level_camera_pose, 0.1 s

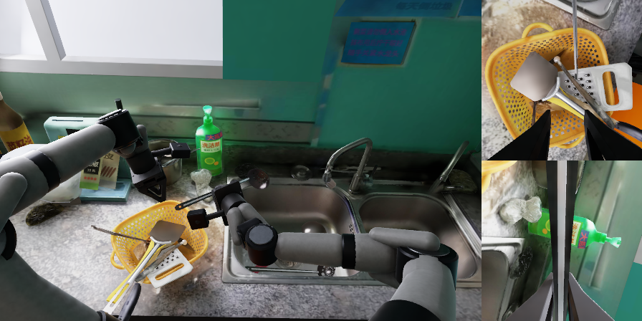R -34 613 597, -37 36 86, -27 -92 27, 11. L -177 583 548, 29 96 -6, 36 -16 -92, 29. Camera 978, 2 65 76, 100 -3 0
R491653399463536586473408527011 L456646387529596494536484408029

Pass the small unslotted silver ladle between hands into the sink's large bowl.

R508665402463550578484414548000 L450640386529596495536485408050
